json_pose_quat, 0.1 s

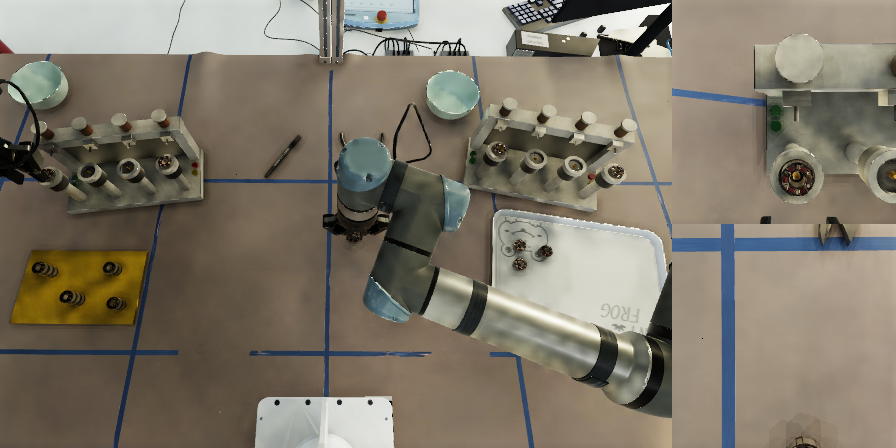R 450 -63 41, 0 0 -100, -1 -100 0, 24. L 523 567 174, 0 1 -100, 11 -99 -1, 39. Camera 186 -21 802, 35 0 -93, 0 -100 0
{"right": {"position": [0.450, -0.063, 0.041], "rotation": [0.002, 1.000, -0.007, -0.001], "gripper": 0.024}, "left": {"position": [0.523, 0.567, 0.174], "rotation": [0.004, -0.998, -0.057, 0.001], "gripper": 0.039}}

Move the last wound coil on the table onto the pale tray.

{"right": {"position": [0.442, -0.116, 0.096], "rotation": [0.002, 1.000, -0.017, -0.002], "gripper": 0.000}, "left": {"gripper": 0.040}}
